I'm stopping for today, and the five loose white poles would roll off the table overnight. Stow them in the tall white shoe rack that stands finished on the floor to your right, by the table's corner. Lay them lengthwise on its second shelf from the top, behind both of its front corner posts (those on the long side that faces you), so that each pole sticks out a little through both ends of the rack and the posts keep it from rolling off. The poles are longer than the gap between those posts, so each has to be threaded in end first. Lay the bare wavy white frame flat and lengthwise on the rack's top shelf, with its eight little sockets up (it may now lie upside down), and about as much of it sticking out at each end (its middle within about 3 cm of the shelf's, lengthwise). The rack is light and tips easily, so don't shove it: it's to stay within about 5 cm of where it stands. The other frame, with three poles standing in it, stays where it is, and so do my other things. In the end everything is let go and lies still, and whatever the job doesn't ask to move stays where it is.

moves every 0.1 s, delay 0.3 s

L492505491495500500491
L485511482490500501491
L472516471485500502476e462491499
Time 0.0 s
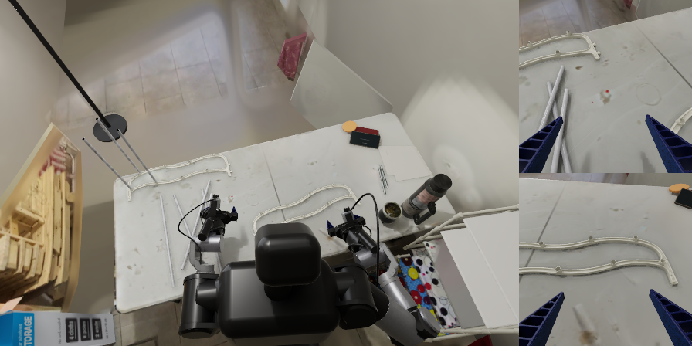C562 R586827370475558578594495534104e619762256 L452827384509557582600498490104e446793262

L467520463481500501481e453487499
L463523459479501502472
L464522460479500502481
L462522460479499502472
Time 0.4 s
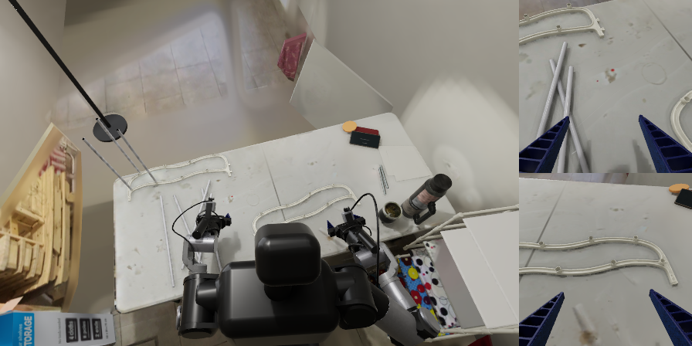C562 R586827370475558578594495534104e619762256 L445832374510570570599496491082e438792262

L464522461479500501481
L472517471484500501483
L480511482490499501492
L491505492495500501500
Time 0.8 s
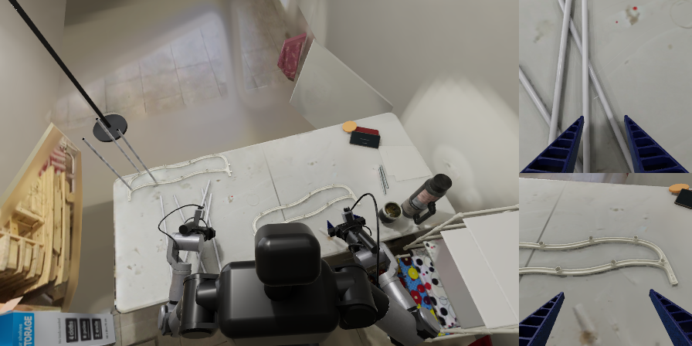C562 R586827370475558578594495534104e619762256 L432842356510589545599494491047e425787262

L496501498
hold
hold
hold
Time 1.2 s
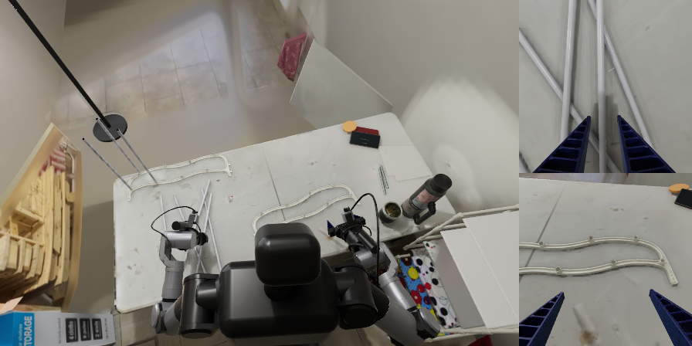C562 R586827370475558578594495534104e619762256 L425846349509594534599493492035e421785264

R493501503494500500493 L499512499
R485502506488499500493 L499524498
R473499514481497500480 L500534496
R466501516475497500483 L500537496
R464498520475497499477 L500525496
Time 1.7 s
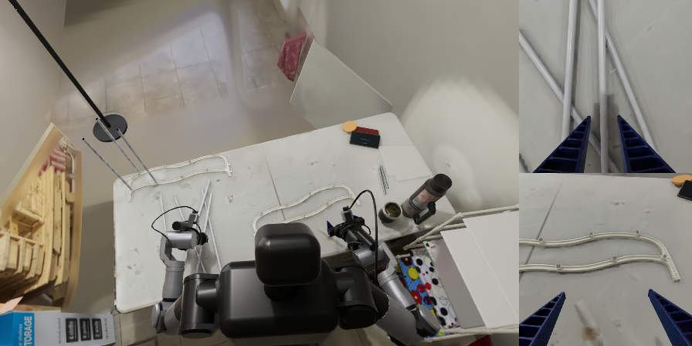C562 R585828370475563574594497534100e619763261 L425848350508594534599494492035e422785264

R466500519476497499485 L500513497
R467500519475497500477 L500505500501500500466
R465501518473497500484 L501503500500500500466
R467500518475497500478 L501501499500500500480
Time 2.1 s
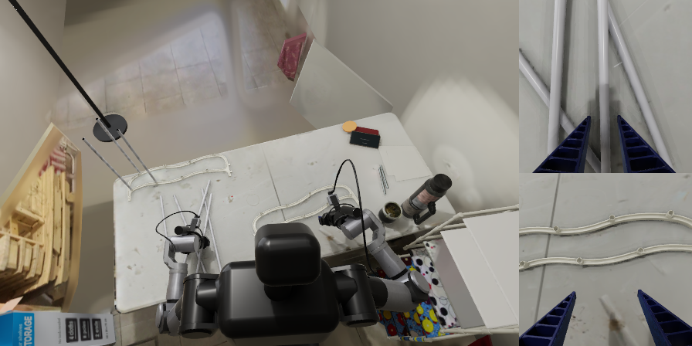C562 R571829375474585546593508536073e619766289 L425859349509594533599494492035e424786263

R469501516476498500486 L501501500500500499490
R480502511483499499488 L501491499500500499490
R488501507490500499495 L500481499500499500490
R496501502495500499500 L507466505501498498490
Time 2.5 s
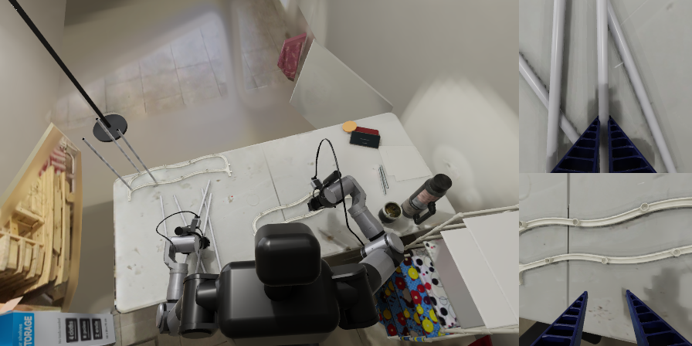C562 R557830381474596510591521535045e605765319 L425860349509594534599494492011e424787263

R498500501e501491506 L516458509501497496490
Re505491503 L537468520502494491490
R502500500 L554483528502491487490
R500500500 L564492529501490485490
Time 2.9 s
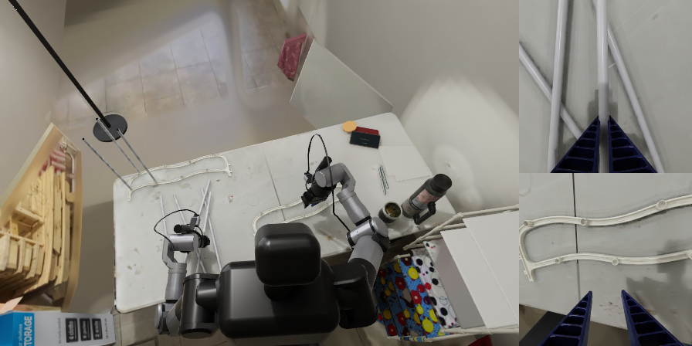C562 R552830383475597497591524532037e594761330 L427851349510594533599491495011e424787264

L564494528501489484490
L566496524501490484490
L566496521502491485490
L568496516502493485490e516503507
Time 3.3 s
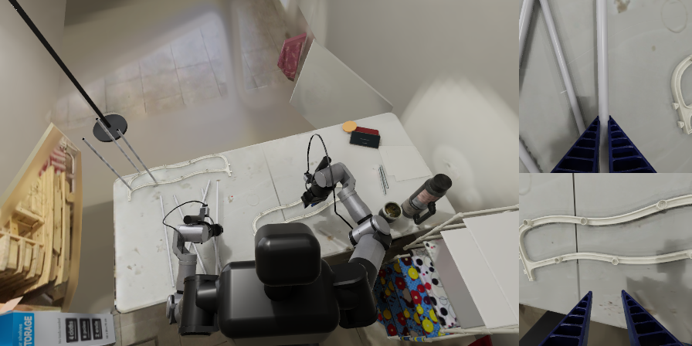C562 R553830383476597497592524533037e595759331 L448844360522590538596473508011e432790272

Re505493502 L568496512502495485490e511502504
Re505492502 L568498507502497486490
R503501500 L571497506503496486490
L570497503503497486490e520502497
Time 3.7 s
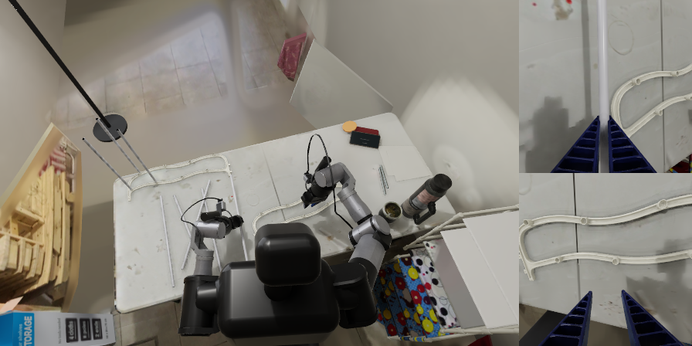C562 R552830383475597497591524533037e595759331 L475843369536582545586452519011e444793276

L570498499502498486490e514501498
L568500497503499487490
L571498497503499486490
Re502496501 L541501496501499492490e498500506
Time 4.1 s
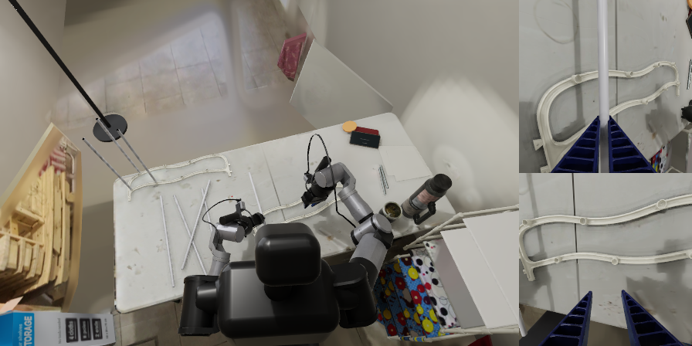C562 R553830383476597497591524533037e596758332 L504841373549571551573435521011e453794276

Re502496501 L512501498e487499508
L527500500502500495490
Re500499501 L530498500502500495490e505499506
Re500499501 L515500496e495499507
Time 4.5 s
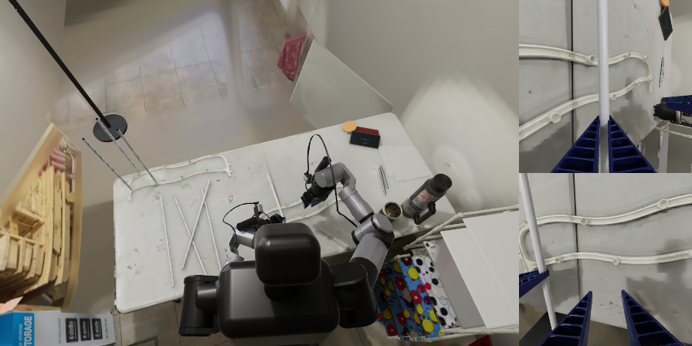C562 R553830383476597497591524533037e597757332 L525841373557561554562424520011e457794277

Re500499501 L498501501e487499507
L529498500502499494490
Re500499501 L529497500502499494490e507499507
Re500499501 L515500496e497499508
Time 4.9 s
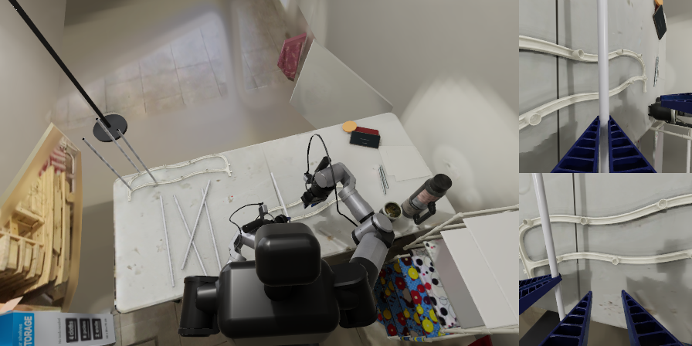C562 R553830383476597497591524533037e597757332 L532841373560558556559421519011e456794279

Re500499500 L498501501e490499509
Re500499500 Le492499508
L527499500502500495490
Re500499500 L527499500502500495490e511499508
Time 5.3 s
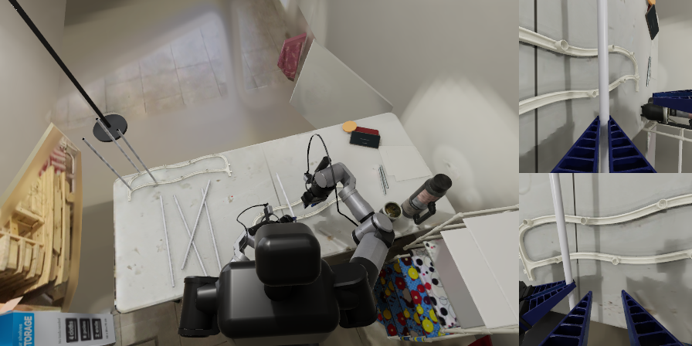C562 R553830383476597497591524533037e597756332 L539840373562554557554418518011e456794282

Re500500500 L513501497e499498509
Re500500500 L498502501e491498509
Re500500500 Le492498508
Re500500500 Le492498508
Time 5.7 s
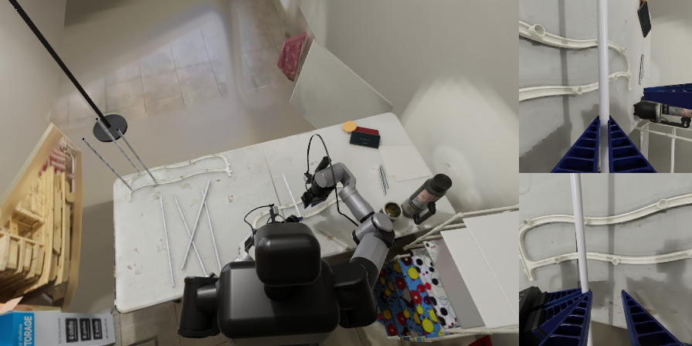C562 R553830383476597497591524533037e597756332 L546840373564550558551415517011e457793285

L526499500501499495490
Re500499500 L526499500501499495490e513498508
Re500499500 L513500497e501498509
L505502501501500499490
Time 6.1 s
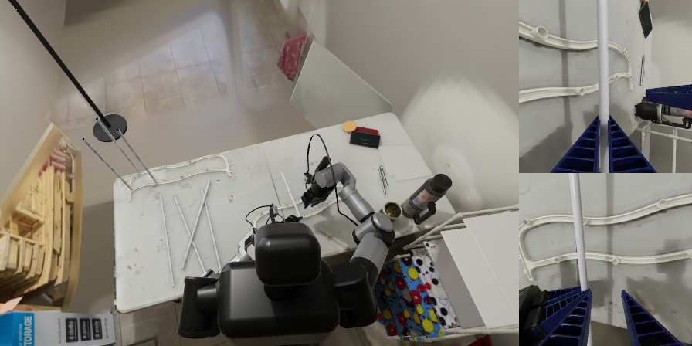C562 R553830383476597497591524533037e597756332 L547840374564549559550415516011e455793287

Re500499500 L508499499e500498507
Re500499500 L504500499e496498508
L507500500500500499490
L507500499
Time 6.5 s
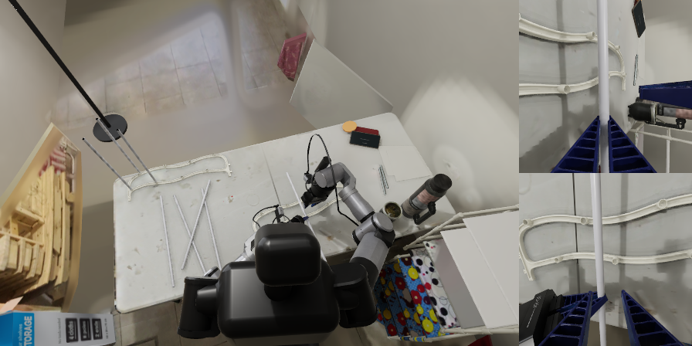C562 R553830383476597497591524533037e597756332 L554840374566546560546413516011e459792289

L504499499
hold
hold
hold
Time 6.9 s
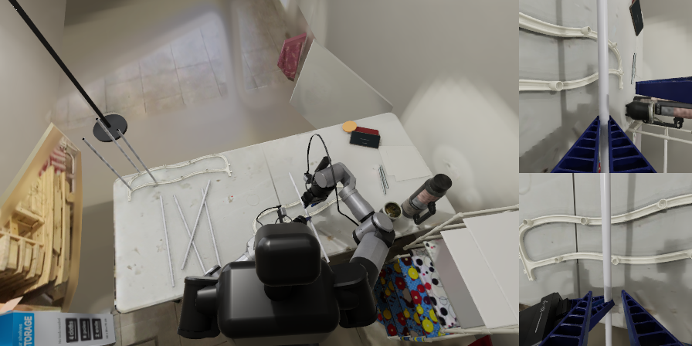C562 R553830383476597497591524533037e597756332 L556840374566545560545412516011e460792290

hold
hold
hold
hold
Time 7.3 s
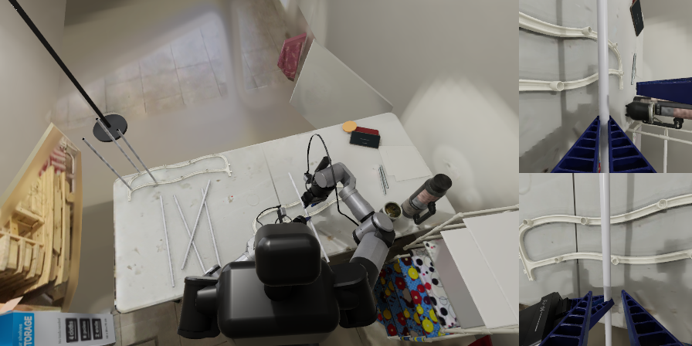C562 R553830383476597497591524533037e597756332 L556840374566545560545412516011e460792291

R498507500
R496515500
R494524498
R494528497
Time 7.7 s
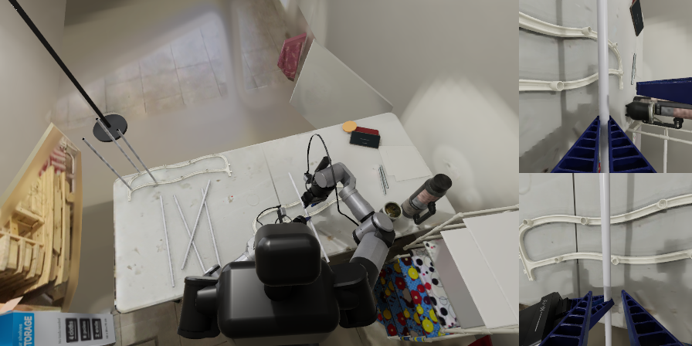C562 R553830383476597497592524533037e597756332 L556840374567545560545412516011e460792291

R495520497
R497511498
R499505500499500501463
R500504499499500501463
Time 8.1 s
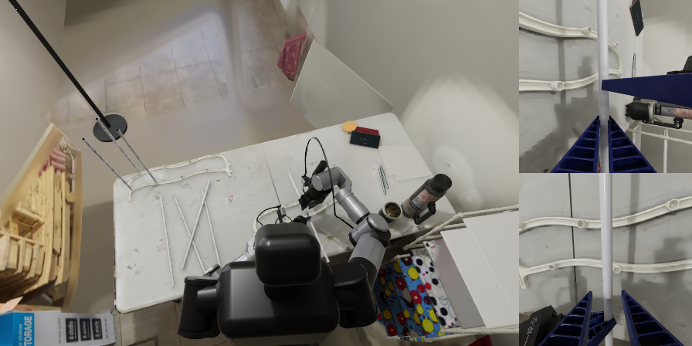C562 R550838383476597498591524533037e594759332 L556840374567545560545412516011e460792291

R499502500500500500478
R498501500500500500490
R499500500500500500490
R499500500500500500490
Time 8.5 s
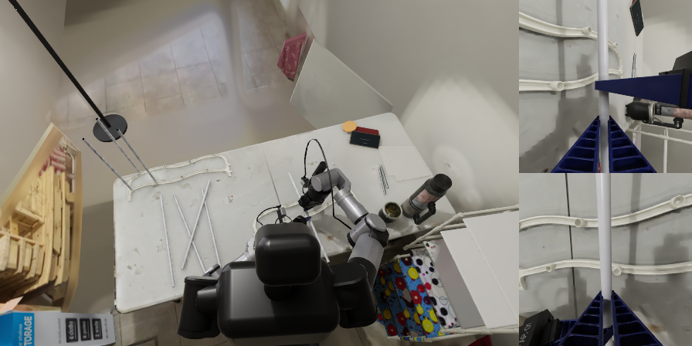C562 R550841383475597497591524532011e593760332 L556840374567545560545412516011e459792291

hold
L500500500500500499524
L500500500500500499524
L500500500500500500518
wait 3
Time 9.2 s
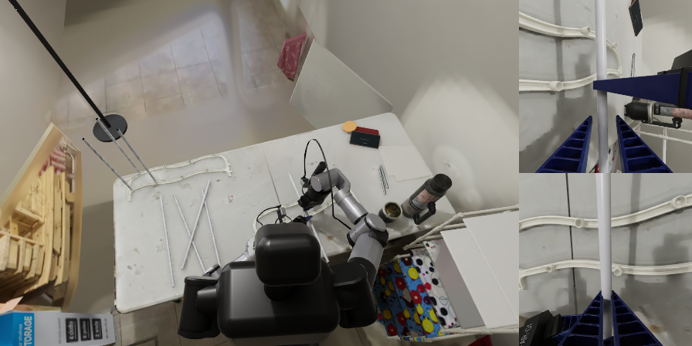C562 R550841383475597497591524532011e593760332 L556840374567544560544412516032e459792291

hold
R513496491501498498490 L491494493
R526492483502496495490 L482489486
R546487471504494491490 L462487482500502503500
R555482464505491490490 L448486482500504506500
R561481460505490489490 L436494492500505511500
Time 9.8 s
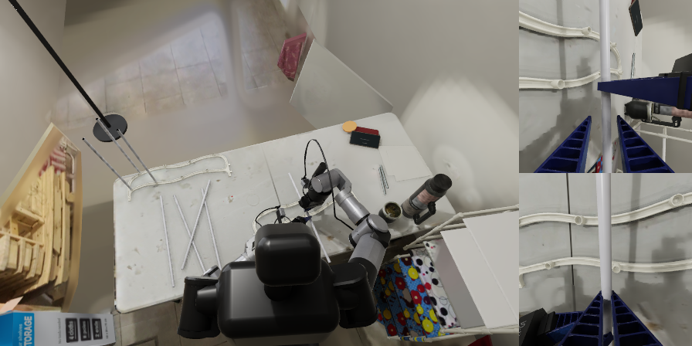C562 R553840381477597498591522534011e597759330 L554838372567544560545412516034e456792289

R559481461505491489490 L434500500500507514500
R560481462505493488490 L430503505501508516500
R561482464505494488490 L430503506501508516500
R562482465505495487490 L430505505500508516500
